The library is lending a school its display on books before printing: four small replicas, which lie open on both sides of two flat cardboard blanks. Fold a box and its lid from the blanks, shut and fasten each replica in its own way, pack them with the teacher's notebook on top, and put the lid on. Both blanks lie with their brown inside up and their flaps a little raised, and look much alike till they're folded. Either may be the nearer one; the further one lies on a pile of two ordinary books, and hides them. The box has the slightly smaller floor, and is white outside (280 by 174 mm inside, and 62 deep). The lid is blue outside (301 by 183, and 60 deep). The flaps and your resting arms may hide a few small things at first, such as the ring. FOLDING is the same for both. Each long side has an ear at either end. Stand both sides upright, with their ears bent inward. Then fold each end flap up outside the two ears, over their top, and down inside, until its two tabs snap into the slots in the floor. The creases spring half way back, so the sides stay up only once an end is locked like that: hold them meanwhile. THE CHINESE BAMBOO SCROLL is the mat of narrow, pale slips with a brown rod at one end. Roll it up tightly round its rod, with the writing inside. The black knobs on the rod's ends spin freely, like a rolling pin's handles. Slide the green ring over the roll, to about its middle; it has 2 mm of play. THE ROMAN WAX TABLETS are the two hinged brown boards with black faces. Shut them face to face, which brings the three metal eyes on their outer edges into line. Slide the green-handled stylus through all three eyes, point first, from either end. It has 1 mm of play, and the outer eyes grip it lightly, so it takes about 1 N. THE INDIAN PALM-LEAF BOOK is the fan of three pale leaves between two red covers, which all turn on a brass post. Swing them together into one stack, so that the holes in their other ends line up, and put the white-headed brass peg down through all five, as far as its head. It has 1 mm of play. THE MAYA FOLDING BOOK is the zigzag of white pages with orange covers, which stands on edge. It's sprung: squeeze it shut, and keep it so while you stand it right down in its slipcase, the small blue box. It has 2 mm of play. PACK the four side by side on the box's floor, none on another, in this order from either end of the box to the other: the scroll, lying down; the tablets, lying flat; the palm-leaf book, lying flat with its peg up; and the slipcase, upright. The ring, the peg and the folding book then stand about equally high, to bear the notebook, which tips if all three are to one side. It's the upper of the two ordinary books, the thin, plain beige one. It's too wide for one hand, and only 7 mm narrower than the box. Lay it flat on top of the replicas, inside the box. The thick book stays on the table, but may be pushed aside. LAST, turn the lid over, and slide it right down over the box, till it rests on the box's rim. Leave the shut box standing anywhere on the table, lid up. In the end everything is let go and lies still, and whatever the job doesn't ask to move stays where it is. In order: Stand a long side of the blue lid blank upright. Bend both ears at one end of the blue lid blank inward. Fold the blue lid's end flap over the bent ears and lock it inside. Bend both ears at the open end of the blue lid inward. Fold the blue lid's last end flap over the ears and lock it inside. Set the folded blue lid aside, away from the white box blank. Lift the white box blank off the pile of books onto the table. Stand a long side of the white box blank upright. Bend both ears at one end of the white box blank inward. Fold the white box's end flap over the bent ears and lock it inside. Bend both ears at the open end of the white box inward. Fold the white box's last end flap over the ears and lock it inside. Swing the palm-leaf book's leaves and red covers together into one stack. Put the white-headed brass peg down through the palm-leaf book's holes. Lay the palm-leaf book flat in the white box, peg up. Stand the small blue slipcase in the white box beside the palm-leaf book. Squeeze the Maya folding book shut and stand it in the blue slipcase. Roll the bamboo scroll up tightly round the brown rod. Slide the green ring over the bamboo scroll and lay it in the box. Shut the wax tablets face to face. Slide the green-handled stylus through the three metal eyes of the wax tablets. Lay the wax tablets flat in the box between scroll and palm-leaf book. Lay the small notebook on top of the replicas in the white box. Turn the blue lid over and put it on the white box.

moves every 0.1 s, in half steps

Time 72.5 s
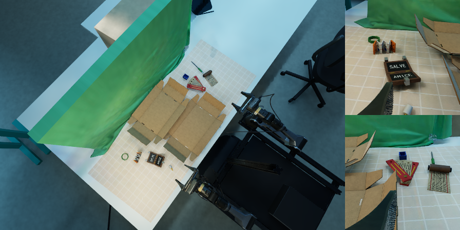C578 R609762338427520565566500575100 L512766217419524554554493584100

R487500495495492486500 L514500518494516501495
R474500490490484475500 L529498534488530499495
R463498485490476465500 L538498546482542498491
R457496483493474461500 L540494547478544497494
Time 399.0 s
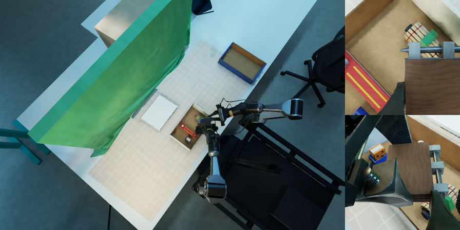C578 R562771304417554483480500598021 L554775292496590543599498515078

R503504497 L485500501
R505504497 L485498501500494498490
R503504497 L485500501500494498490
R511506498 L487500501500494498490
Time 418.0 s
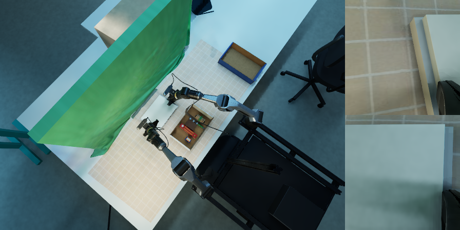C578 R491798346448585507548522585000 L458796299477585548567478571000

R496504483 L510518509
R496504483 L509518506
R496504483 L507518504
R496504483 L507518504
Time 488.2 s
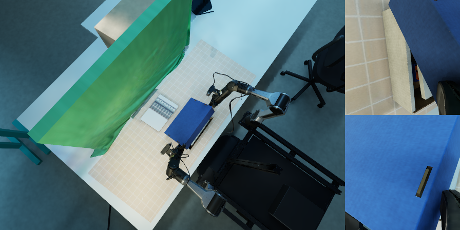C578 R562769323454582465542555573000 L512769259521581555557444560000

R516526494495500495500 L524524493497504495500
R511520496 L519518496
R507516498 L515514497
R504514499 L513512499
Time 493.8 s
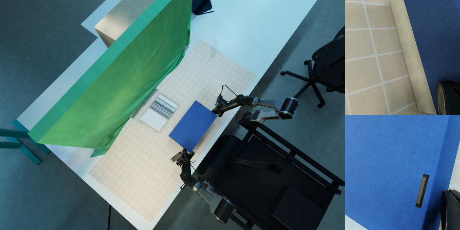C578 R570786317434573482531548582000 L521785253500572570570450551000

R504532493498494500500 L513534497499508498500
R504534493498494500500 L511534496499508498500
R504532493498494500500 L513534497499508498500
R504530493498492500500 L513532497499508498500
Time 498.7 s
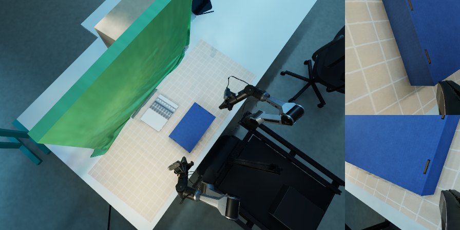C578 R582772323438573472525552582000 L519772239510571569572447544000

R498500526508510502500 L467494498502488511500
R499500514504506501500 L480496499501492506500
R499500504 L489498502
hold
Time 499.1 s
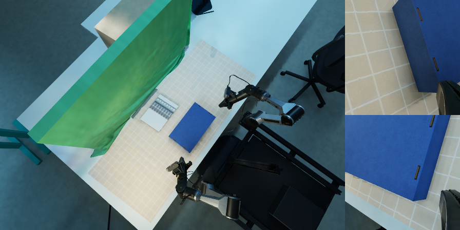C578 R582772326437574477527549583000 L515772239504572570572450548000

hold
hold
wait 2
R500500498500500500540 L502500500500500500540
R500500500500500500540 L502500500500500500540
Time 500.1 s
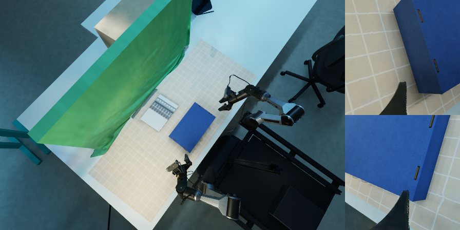C578 R582772326437574477528549583083 L515771239503571570572450548082

R500500500500500500524 L502502500500502498524
R500500500500500500510 L502502500500502498510
hold
hold
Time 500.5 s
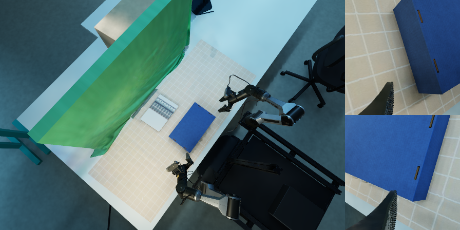C578 R582772326437574477528549583099 L515771239503571570572450548099

hold
hold
hold
hold
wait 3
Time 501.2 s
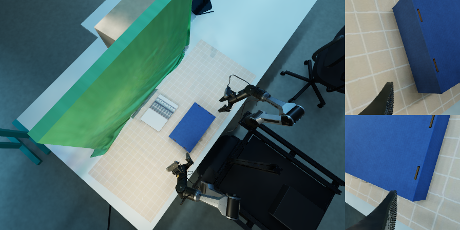C578 R582772326437574477528549583099 L515771239504571570572449548099

hold
hold
hold
hold
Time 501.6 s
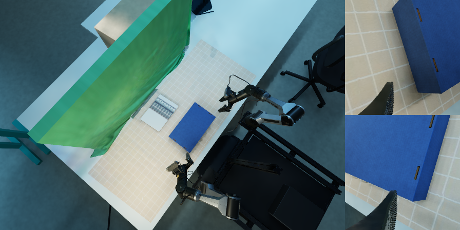C578 R582772326437574477528549583099 L515771239504571570572449547099

hold
hold
hold
hold
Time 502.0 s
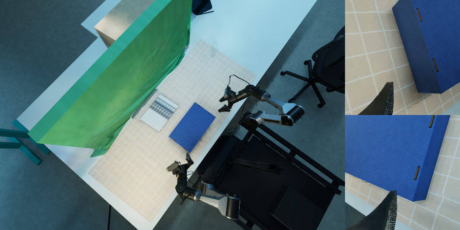C578 R582772326437574477528549583099 L515771239504571570572449547099

hold
hold
hold
hold
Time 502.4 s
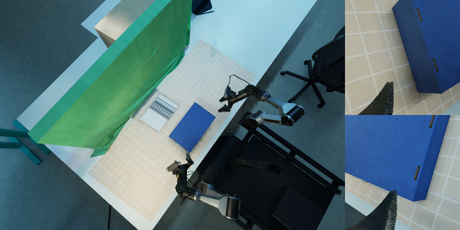C578 R582772326437574477528549583099 L515771239504571570572449547099

done
